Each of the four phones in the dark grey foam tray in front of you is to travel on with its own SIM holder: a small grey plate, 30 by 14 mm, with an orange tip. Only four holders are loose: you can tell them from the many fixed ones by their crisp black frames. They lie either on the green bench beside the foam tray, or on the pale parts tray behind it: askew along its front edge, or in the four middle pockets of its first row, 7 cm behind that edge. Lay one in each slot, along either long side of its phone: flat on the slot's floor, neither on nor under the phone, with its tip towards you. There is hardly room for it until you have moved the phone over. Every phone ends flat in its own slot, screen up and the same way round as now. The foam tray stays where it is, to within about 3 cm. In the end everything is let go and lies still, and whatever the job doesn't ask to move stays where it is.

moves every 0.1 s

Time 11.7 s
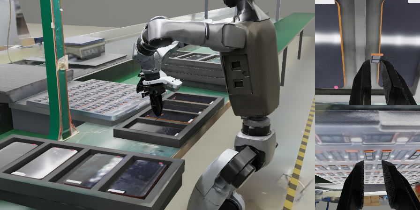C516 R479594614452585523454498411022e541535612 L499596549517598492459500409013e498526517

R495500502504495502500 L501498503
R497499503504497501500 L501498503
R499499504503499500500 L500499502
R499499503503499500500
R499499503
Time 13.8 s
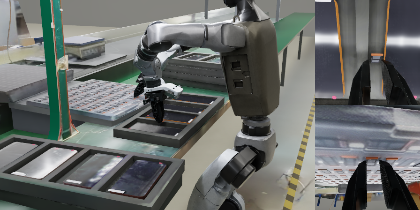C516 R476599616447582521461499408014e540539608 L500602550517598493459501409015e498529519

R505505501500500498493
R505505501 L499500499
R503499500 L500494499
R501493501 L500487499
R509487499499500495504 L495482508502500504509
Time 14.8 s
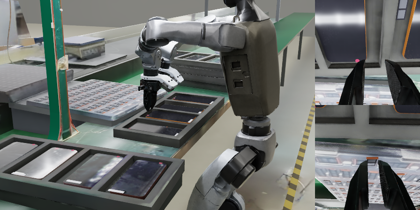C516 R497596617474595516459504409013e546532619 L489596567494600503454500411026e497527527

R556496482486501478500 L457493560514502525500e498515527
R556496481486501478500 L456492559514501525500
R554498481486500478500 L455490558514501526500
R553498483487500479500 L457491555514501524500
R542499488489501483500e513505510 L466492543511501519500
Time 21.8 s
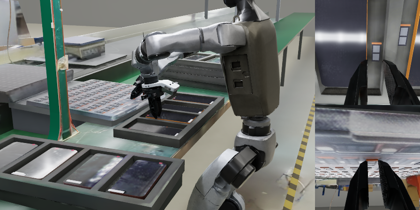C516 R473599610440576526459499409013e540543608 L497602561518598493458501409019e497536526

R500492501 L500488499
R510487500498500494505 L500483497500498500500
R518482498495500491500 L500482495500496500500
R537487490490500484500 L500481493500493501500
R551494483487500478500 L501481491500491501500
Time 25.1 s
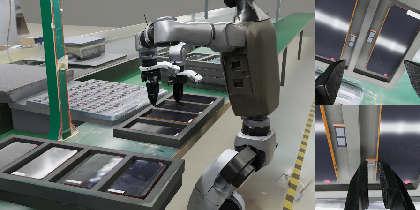C516 R517601604502600498459499409013e551539623 L496585549515599499492500400080e502525508

R503505503
R503504503501500499514
R503503503501500499505
R503503502
R503502502
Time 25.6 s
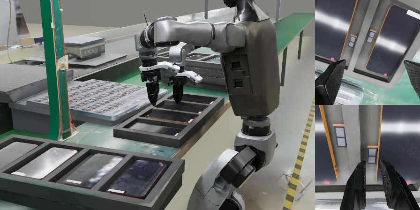C516 R517602604503600499459500409018e551539623 L496585549515599499492500400080e502525508

R503496502
R502489502
R504479503500503498500
R506473504499507498500
R514468512496517496500
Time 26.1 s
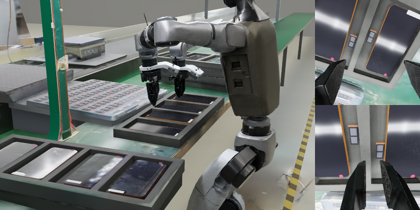C516 R520595608506600500453503412018e554535625 L496585549515599499492500400080e502525508

R520465517494525495500
R519468517494525495540
R515473511494520496540
R507484502495510498540
R501491499497505500529
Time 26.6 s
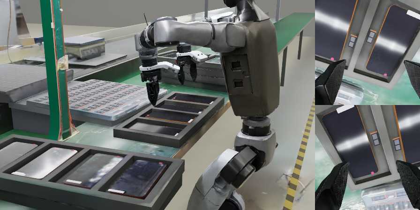C516 R527585615512599493429503429068e562529630 L496585549515599499492500400080e502525508

R498496496498501501517
R497496498499500501506
R497496498
R497496498
R498497498
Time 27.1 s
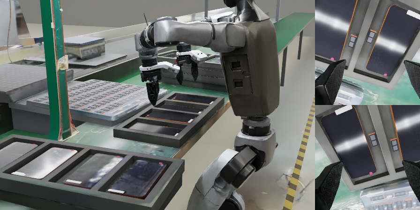C516 R527585614511599491429502429079e562529630 L496585549515599499492500400080e502525508

R499498499
hold
hold
hold
hold
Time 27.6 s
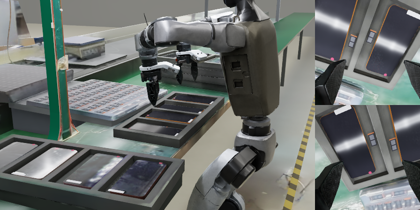C516 R527584614511599491429502429079e562529630 L496585549515599499492500400080e502525508

hold
hold
hold
hold
hold
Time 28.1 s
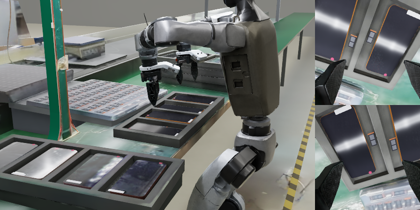C516 R527584614511599491429502429079e562529630 L496585549515599499492500400080e502525508

hold
hold
hold
hold
hold
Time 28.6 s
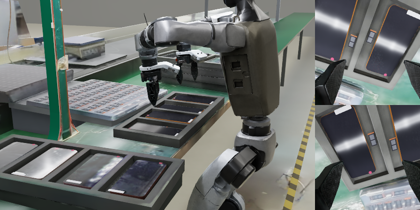C516 R527584614511599491429502429079e562529630 L496585549515599499492500400080e502525508

done
